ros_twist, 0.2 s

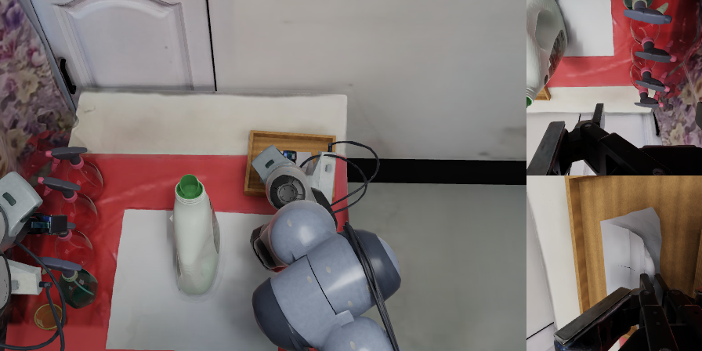R 672 -84 50, 60 -2 -80, -80 4 -60, 8. L 352 362 395, 48 -2 -88, -1 100 -3, 87. Camera -141 -60 1420, 51 2 -86, 5 -100 0

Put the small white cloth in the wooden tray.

right_twist: {linear: {x: -0.002, y: -0.001, z: 0.003}, angular: {x: 0.02, y: 0.00, z: -0.03}}
right_gripper: {position: 0.000}
left_twist: {linear: {x: 0.000, y: 0.000, z: 0.000}, angular: {x: 0.00, y: 0.00, z: 0.00}}
left_gripper: {position: 0.088}
